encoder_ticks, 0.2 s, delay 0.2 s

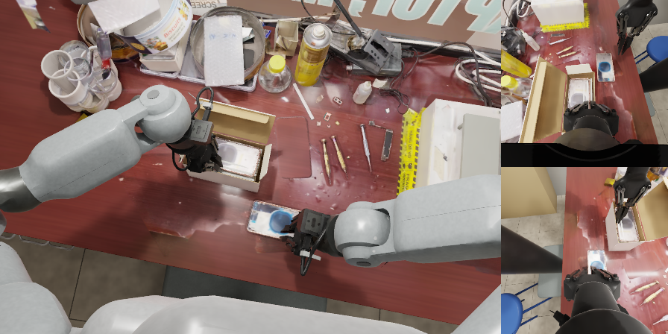R joints 43 52 -125 130 74 -18 11, 237 -70 94, 3 38 -93, 100 -9 -1, 13. L joints 20 -45 33 -102 9 38 68, 375 95 87, -3 -33 -94, -99 11 0, 9. Camera 123 -13 1087, 25 4 -97, 14 -99 0
2535,2637,629,3522,2889,1844,2177,13,2280,1537,2427,890,2152,2482,2825,9

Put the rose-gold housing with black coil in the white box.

2535,2637,629,3522,2889,1844,2177,13,2265,1544,2422,870,2147,2499,2847,8
